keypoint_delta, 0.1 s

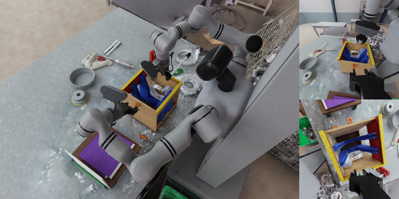R 84 822 702, 12 96 27, -59 -15 79, 33. L -85 788 489, 32 70 64, 90 0 -44, 44. Camera 1090, 0 83 56, 100 0 0

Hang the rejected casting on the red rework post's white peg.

R500505488503500500498497507 L500500500504500498496500502
